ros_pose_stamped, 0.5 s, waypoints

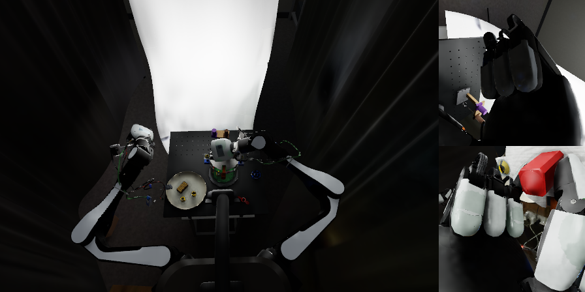R 443 -21 198, 0 -1 -100, -5 -100 1, 27, tips 40 97 68, 43 47 76, 23 76 1, 39 72 -12, 53 71 -25. L 468 363 215, 0 0 -100, 100 1 0, 94, tips 28 -133 77, 31 -13 89, 15 -76 10, 31 -76 -4, 44 -76 -15. Camera -127 35 1157, 54 -3 -84, -4 -100 1
right_pose: {position: {x: 0.4433, y: -0.0211, z: 0.1975}, orientation: {x: 1.000, y: -0.027, z: 0.002, w: 0.004}}
right_gripper: {position: 0.0270}
right_thumb: {thumb_x: 0.0399, thumb_y: 0.0969, thumb_z: 0.0682}
right_index: {index_x: 0.0433, index_y: 0.0475, index_z: 0.0765}
right_middle: {middle_x: 0.0231, middle_y: 0.0758, middle_z: 0.0005}
right_ring: {ring_x: 0.0387, ring_y: 0.0722, ring_z: -0.0118}
right_little: {little_x: 0.0533, little_y: 0.0711, little_z: -0.0249}
left_pose: {position: {x: 0.4680, y: 0.3626, z: 0.2155}, orientation: {x: -0.702, y: -0.712, z: -0.001, w: 0.001}}
left_gripper: {position: 0.0940}
left_thumb: {thumb_x: 0.0277, thumb_y: -0.1332, thumb_z: 0.0771}
left_index: {index_x: 0.0313, index_y: -0.0130, index_z: 0.0887}
left_middle: {middle_x: 0.0148, middle_y: -0.0765, middle_z: 0.0099}
left_ring: {ring_x: 0.0305, ring_y: -0.0763, ring_z: -0.0038}
left_little: {little_x: 0.0439, little_y: -0.0764, little_z: -0.0147}

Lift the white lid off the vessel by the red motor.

right_pose: {position: {x: 0.4444, y: -0.0230, z: 0.2434}, orientation: {x: 1.000, y: -0.031, z: 0.007, w: -0.001}}
right_gripper: {position: 0.0000}
left_pose: {position: {x: 0.4645, y: 0.3502, z: 0.2162}, orientation: {x: -0.722, y: -0.692, z: 0.014, w: 0.002}}
left_gripper: {position: 0.0408}
left_thumb: {thumb_x: 0.0321, thumb_y: -0.1126, thumb_z: 0.0775}
left_index: {index_x: 0.0353, index_y: -0.0342, index_z: 0.0867}
